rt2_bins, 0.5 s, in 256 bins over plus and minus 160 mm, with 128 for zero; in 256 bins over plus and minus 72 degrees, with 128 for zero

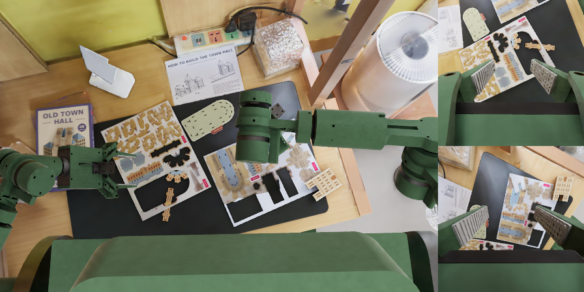R 372 -112 161, 13 -16 -98, -81 -58 -2, 83. L 289 232 98, 12 -50 -86, -99 -2 -13, 68. Camera 69 10 1160, 26 -1 -97, -2 -100 0

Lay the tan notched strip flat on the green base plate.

0 128 128 128 128 128 128 1 90 55 96 129 130 73 45
